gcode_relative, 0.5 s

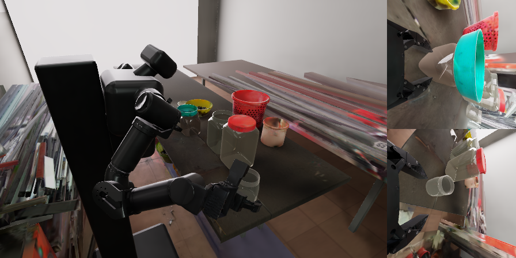R 265 -436 139, 75 31 -58, 38 -92 -1, 103. L 336 330 26, 64 -59 -50, -68 -73 0, 81. Camera -174 -873 762, 38 78 -50, 90 -43 1

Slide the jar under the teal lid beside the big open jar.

T2 G91 G1 X5.1 Y-5.6 Z-0.1 A-0.1 B0.1 C0.7 S79.9
